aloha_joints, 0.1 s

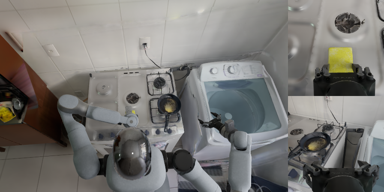R joints -143 48 111 121 54 -30 -49, 298 -468 182, 76 30 -58, 38 -93 0, 102. L joints -32 -64 83 -126 -155 -23 -78, 380 37 44, 45 4 -89, 9 -100 0, 64. Camera -124 -38 1278, 48 -3 -88, -7 -100 -1
[-0.551, -1.109, 1.450, -2.202, -2.705, -0.396, -1.356, 0.62, -2.497, 0.846, 1.941, 2.108, 0.947, -0.528, -0.863, 1.00]

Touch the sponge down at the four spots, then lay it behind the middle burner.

[-0.606, -1.004, 1.439, -2.273, -2.728, -0.329, -1.360, 0.49, -2.497, 0.846, 1.941, 2.108, 0.947, -0.528, -0.863, 1.00]
